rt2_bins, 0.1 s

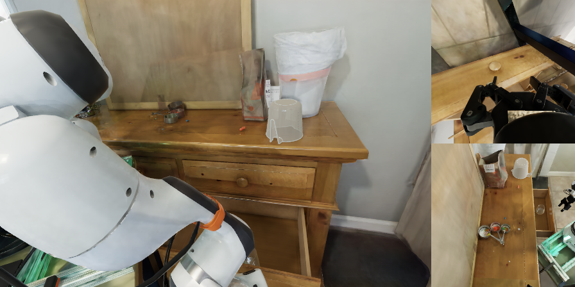R 272 -243 -290, 3 66 -75, -72 53 44, 87. Camera 207 -601 352, 25 85 -46, 94 -33 -10

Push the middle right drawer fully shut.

0 130 132 123 132 124 126 0
